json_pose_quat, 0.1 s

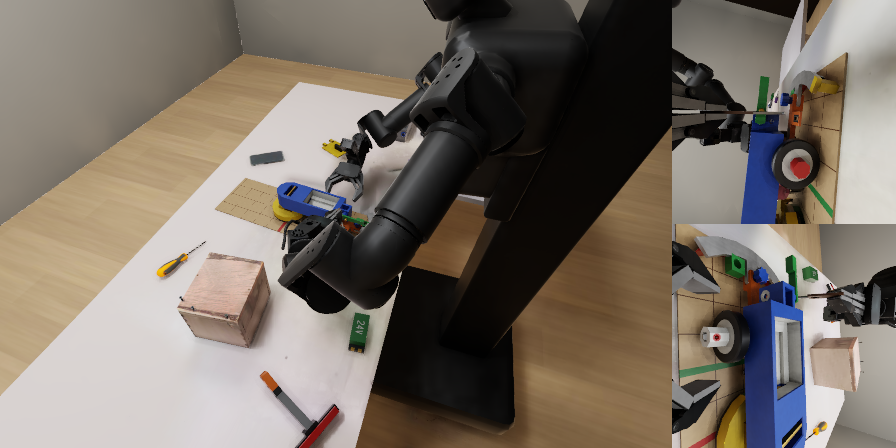R 309 -85 58, 8 87 -49, 99 -11 -4, 91. L 265 88 156, -15 -94 -29, 99 -13 -10, 3. Camera 57 743 851, 21 -65 -73, -95 -31 0
{"right": {"position": [0.309, -0.085, 0.058], "rotation": [0.351, -0.650, -0.567, -0.366], "gripper": 0.091}, "left": {"position": [0.265, 0.088, 0.156], "rotation": [0.363, 0.585, 0.552, -0.471], "gripper": 0.003}}

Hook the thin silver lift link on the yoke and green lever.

{"right": {"position": [0.309, -0.085, 0.059], "gripper": 0.092}, "left": {"position": [0.267, 0.082, 0.148], "rotation": [0.362, 0.586, 0.553, -0.469], "gripper": 0.000}}
